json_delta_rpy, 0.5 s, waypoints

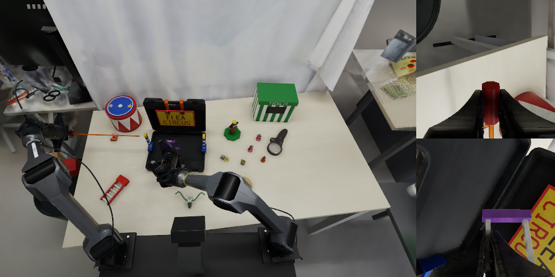R 380 99 105, 82 -3 -58, 53 44 73, 4. L 467 564 135, 49 -4 -87, 87 -7 49, 15. Camera -112 -33 950, 54 -3 -84, -5 -100 0

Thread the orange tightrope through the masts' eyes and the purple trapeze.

{"right": {"position": {"x": 0.3, "y": 23.4, "z": 18.3}, "rotation": {"roll": -21.0, "pitch": -0.2, "yaw": 14.4}, "grip": 0.00}, "left": {"position": {"x": 0.6, "y": -1.2, "z": 2.4}, "rotation": {"roll": 0.0, "pitch": -0.4, "yaw": -0.2}, "grip": 0.00}}
